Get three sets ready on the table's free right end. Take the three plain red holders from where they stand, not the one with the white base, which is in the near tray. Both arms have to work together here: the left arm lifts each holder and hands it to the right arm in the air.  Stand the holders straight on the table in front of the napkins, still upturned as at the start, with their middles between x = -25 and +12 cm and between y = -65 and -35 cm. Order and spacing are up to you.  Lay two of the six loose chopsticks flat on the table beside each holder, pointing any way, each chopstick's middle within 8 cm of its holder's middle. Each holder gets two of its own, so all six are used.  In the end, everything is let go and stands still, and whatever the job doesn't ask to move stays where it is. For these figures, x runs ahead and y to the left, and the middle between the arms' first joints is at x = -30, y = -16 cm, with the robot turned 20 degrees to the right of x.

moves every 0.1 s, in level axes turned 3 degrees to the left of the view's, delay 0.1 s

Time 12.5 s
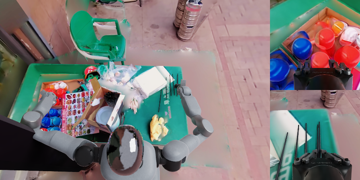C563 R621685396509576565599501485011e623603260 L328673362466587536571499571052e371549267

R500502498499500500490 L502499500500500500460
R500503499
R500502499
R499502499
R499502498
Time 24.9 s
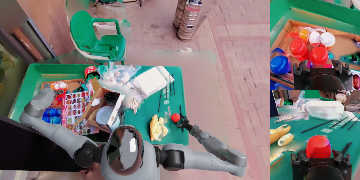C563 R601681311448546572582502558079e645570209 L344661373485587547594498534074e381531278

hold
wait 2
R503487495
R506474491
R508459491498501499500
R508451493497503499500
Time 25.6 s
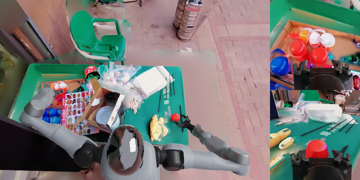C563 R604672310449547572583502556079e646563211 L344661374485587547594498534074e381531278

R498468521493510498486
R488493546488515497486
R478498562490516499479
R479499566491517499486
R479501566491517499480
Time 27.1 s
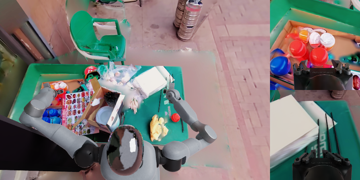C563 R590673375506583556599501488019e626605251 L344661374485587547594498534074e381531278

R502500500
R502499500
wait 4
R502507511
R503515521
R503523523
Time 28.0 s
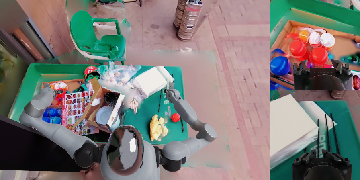C563 R591676379506582557599501488019e626604254 L344661374485587547594498534074e381531278

R504525520e493493521
R503521511e499487516
R505514504
R502511501
R500510500
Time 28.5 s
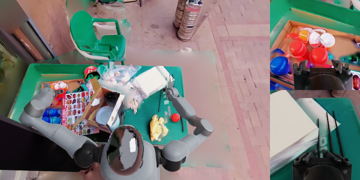C563 R593685384506582556599501488019e623602261 L344661374485587547594498534074e381531278

R499506499e503492504
R499504498e504491504
R501503498499499500481
R500503498499500500481
R502503498499500500490
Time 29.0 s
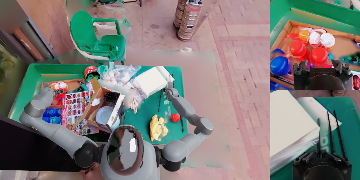C563 R592686384506582557599501488005e624601262 L344661374485587547594498534074e381531278

R501502499
R500502498
R500502498
R501502498
R501502498
R500502498
R500502498
R500502498
R500502499
R500502499
R500502499
R500502499
R500502499
R500502498
R500502498
R500502499
R500488499
R500474499
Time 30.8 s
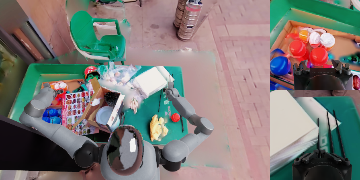C563 R592685383506583555599501488005e625599262 L344661374485587547594498534074e381531278

R500452503
R499438505e515472501
R496437492e521468492
R494444476502498499495
R488469455501496500495
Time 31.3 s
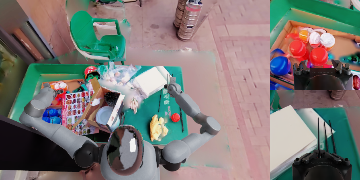C563 R592661378506583555599501488005e632589257 L344661374485587547594498534074e381531278

R484485445502495500495
R483497436501495500495e522479459
R482499436500496500495e519477461
R485508443500496500495
R486517450500496500495
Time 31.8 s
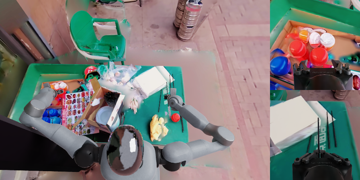C563 R585658350502582557600501495005e641581241 L344661374485587547594498534074e381531278

R491531467
R494538484
R498541494
R500541497
R500532499
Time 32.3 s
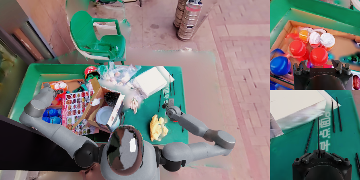C563 R583676341501582557600501497005e641583236 L344661374485587547594498534074e381531278

R500525499
R500517501
R500514500
R500507501501500500514
R499502501500500500513
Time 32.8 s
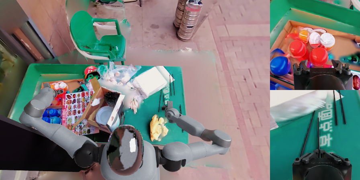C563 R583685341501583556600501497007e640587238 L344661374485587547594498534074e381531278

R499499501500500501511
hold
hold
hold
hold
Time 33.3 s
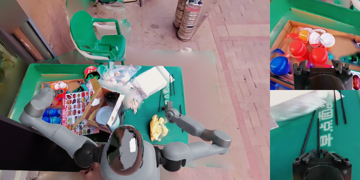C563 R583685341501583556600501497018e640587238 L344661374485587547594498534074e381531278

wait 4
R500490500
R499480500
R494467506499502500500
R489461511498505500500
R478472522497509501500
R471488526495512501500
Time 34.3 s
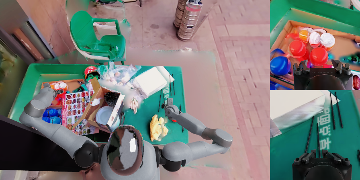C563 R580673343505586551599501487018e639587242 L344661374485587547594498534074e381531278

R474498522496510501500
R483500518498507500500
R493501509499504500500
R497498505
R501498502
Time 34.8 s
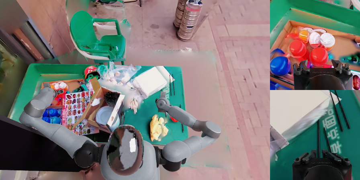C563 R572674349510588546597502476018e631595255 L344661374485587547594498534074e381532278

R501498502
R501498502
R500498502
R500498502
R500498502
R500498501
R500498501
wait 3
R502508508 L498504505
R504518514 L497507509
R505525513 L495511513
R505528509499499499500 L493513515
R503522503 L493514512
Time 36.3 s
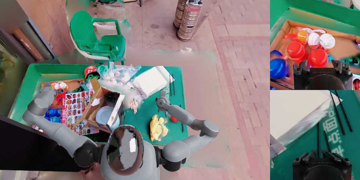C563 R574680356510587548597502477018e630596256 L344666378485587547594498533074e383536282

R501517498 L494513509
R499512498 L495513507
R499511498 L496512507e498515503
R500507498 L496510506e497514500
R500504498 L496509504
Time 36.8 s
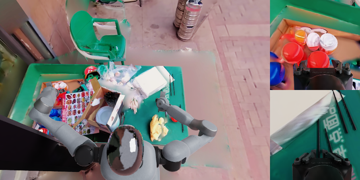C563 R574685356510588547597501477018e628598257 L343672382485587547594498533074e384543287

R499503498499500500482 L496505502501499501460
R499503498499500500482 L498501501501499501460
R500503498499500500490 L500500500500500500460
R500502498 L500500500500500499460
R500502498 L500500500500500500460
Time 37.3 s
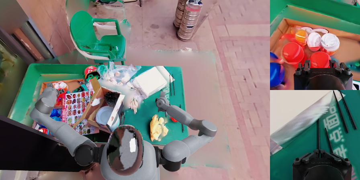C563 R574685356510588547597501476005e628598257 L342674382484587547594499534054e384545287

R500502498 L499500500500500500460
R500502499
R500502499
R500502499
R500502498
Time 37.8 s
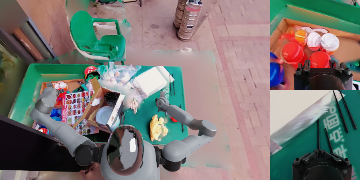C563 R574686356510588547597501477005e629597256 L342674382484587547594499534054e384543286

R500502498
R500502498
R500502499
R500502499
R500502499
R500502498
R500502498
R500502499
R500502499
R500489499 L500485500
R500476500 L500470500
R507460497501497500496 L501452502
R514451493502494500496 L503444500
R528471482502489500496 L509438498501502500490
R534493474502484500496 L515437495500505500490
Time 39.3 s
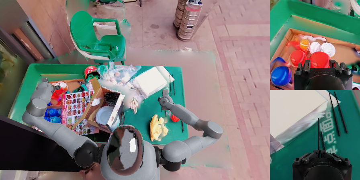C563 R579671352505588548599502486005e634591251 L342649382484586548594499533054e382530277

R531519475500490499496 L527443490500509499490
R516532484499496500496 L536447488500512499490e510455475
R504529493 L546455483500515499490e517453478
R504521497 L549459480500517500490
R500514501e499499507 L551464477499517500490
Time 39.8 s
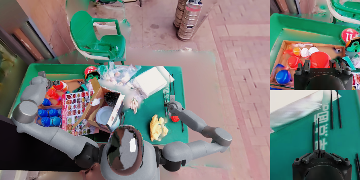C563 R588682345501588547600501496005e640585241 L359622376495586550599499511054e386509264

R499513500e499498507 L552464478499517500490e523462478
R500506502501499499514 L553463479500518499490e528461482
R499501502501500500509 L552466478499518500490
R499498502501500500507 L554471477499518500490
R499499501 L557472479500518500490
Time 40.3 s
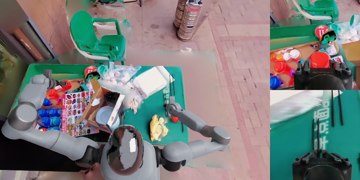C563 R588685344501588548600501496014e640584242 L387604365512587548598499478054e396493253

R499485501e503489501 L559477479500519500490e526476485
R498471501e505483499 L562479480500520499490e528477489
R493451501503494502505 L561486479500520500490
R486443496505488503505 L563489480500520500490
R478442493509481505514 L566493481500520500490
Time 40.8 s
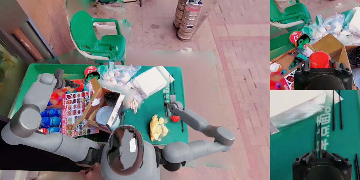C563 R585670343495587549600503504017e642577238 L418594355528587541584499445054e405484246

R469447489511476507511 L565496482500520500490
R469453484511475508517 L566499481500521500490
R469455484511475508512 L566500482500521500490
R471456485511475507518 L566502481499520500490
R470455486511475507512 L565502481499520500490
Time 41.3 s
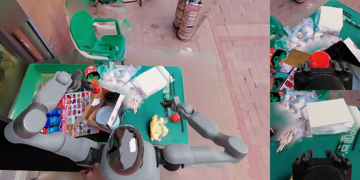C563 R568646335458574553585512551041e646566223 L451593347541587528558499419054e411481247

R470455486511475508517 L565501481500521500490
R470455486511475508512 L564501481500520500490
R472457487511475507518 L564501481499520500490
R472456488512475507512 L564501481499521500490
R474460489511477507515 L564503484500521500490
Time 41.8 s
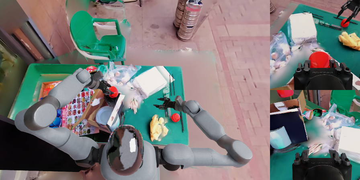C563 R551624326426556537550509586066e646563220 L484593337548587511525498403054e420481257

R476463490510479506510 L563506485501520500490
R481471493507484504511 L562512485501520500490
R486478496506488503506 L561516485500521500490e521512538
R493488498504494502500 L557520486500520500490e518517542
R498496501 L553521488500518499490
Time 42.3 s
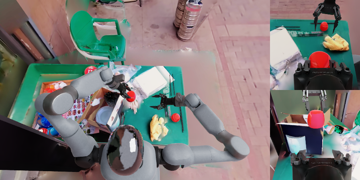C563 R543612322414546522526502596079e646565225 L515600329549587493488499401054e432484272

L540517492500513499490
L527512495500509500490
L513505499500504500490e498511514
L505501500e490508509
L501499501
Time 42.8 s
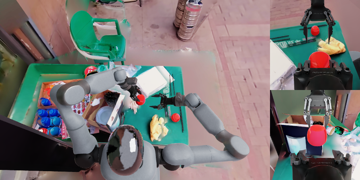C563 R543612322414546522526502597079e646566226 L527606326548587486474498403054e438489283

hold
hold
hold
R490501502
R480504504
R473505503
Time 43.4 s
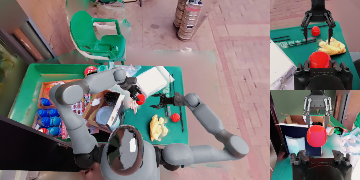C563 R539612324414546523527501596079e646567228 L527606326548587486474498403054e437490284

R471506503
R473505503
R477504502
R481503502
R483502502
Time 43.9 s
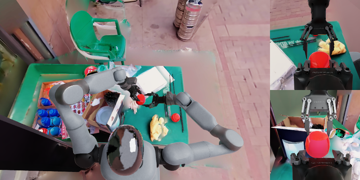C563 R527613326414546523526501596079e644570236 L527606326548587486474498403054e437490284

R490501500499499500460
R496501499499499500460
R500501499499500500460
R501502499499500500460
R501502499499500500460
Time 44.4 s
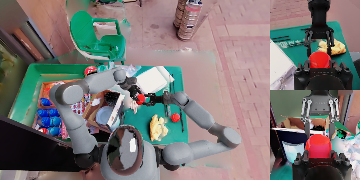C563 R524613327414546522525501597054e644571239 L527606326548587486474498403054e437490284

R501502499499500500460
R501502499
R501502499
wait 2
R500501500 L500500500500500500521
R500500500 L501500500500500500521
R502506499 L494486501500500500519
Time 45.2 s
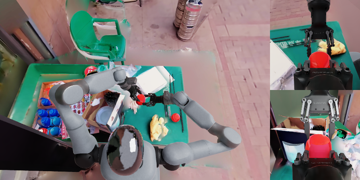C563 R524614326414546522526502597054e644571239 L527606326548587486474498403069e434490282

R502510499 L488473503500500500506e476500492
R505518498 L469469512501491498500e456499482
R507522498 L455472514500482496500
R511527500 L440487513499477497500
R514529503 L435499513499476498500
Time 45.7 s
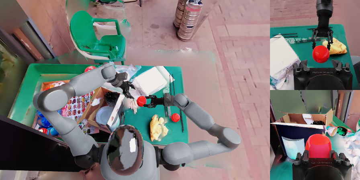C563 R527623326414546522525502597054e644572238 L510593332553585497495500400074e418489272

R520528507 L433505512499477499500
R523526509 L435505513499478499500
R524525512 L435506514499479500500
R524525512e497512501 L434507515499479500500
R525525513e497513502 L434506515500479500500
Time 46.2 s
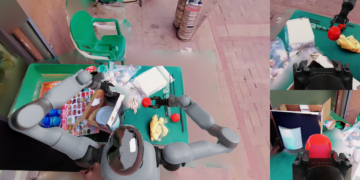C563 R539637330414546521525502597054e643575238 L476595340551584518534499406074e398492255

R525523514 L434507515500479500500e488501472
R525523514 L435506515500479500500e496497476
R525524513 L433506516499479501500
R525525513 L432505517499479500500
R525524513 L432505519500479500500
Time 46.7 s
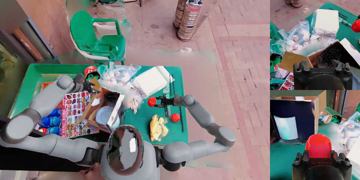C563 R551649336414546521525502597054e641580241 L442597349541584535566499425074e392493243

R525524513 L432507518500479500500e504495494
R525525513 L432508517500479500500e508493499
R524525513 L430512516500479501500
R523525512e491518509 L431517515500479501500
R520525510e491519508 L433522514499480500500
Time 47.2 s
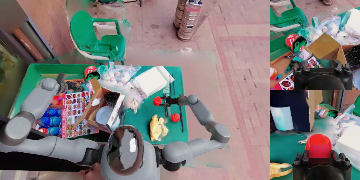C563 R564661341414546521525502597054e638586247 L408602358526583549589499455074e391495242

R516524510 L435526513499480500500e497506517
R512524508 L436530512499481501500e497508521
R509525507 L437533510499482501500
R505523504 L439537509500483500500
R501521501 L441540508500483501500
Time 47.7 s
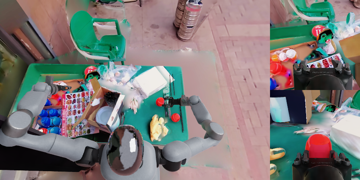C563 R570674344414546522525502597054e634593251 L377618364509584554599498486074e385502250

R499515500 L443542508499483501500
R499511500 L445542508499484500500
R499508501 L444542509500485500500
R499508500 L444542509500485501500
R498508500 L443541508500484501500e489538522
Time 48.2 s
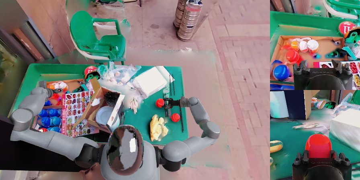C563 R570679344414546522526502597054e631596253 L350640368493584554599498515074e377519260

R498508500 L443540509500484500500
R498504500501500500527 L445538508500485501500
R499501500501500500527 L447536507500485501500
R499499501500500500524 L460526506500489501500
R499499501500500500508 L468518503500492502500
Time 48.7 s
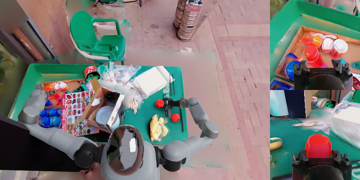C563 R570682344414546522526502597078e630597254 L326659372481584551592498539074e375536270

L483508502500496501500
R498499501 L493502501
R498499501
R498499501
R498499501
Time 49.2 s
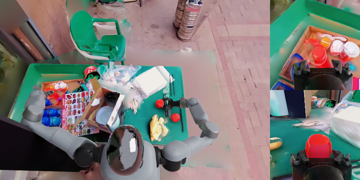C563 R570682344414546522526502597079e632596252 L322661373478584550591499542074e376541274

R498499501
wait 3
R505486499
R511474497
R523458501499504499500
R528449505498508498500
R529463519496517496494
R526483529493524495494
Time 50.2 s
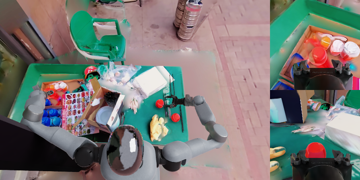C563 R581665348420551532540505591078e638588245 L322661373478584550591499542074e376541274

R520499529491526494491e507494482
R519503531492527494494e504499487
R517506530492526494492
R517507529491526494494
R517505532492526494491
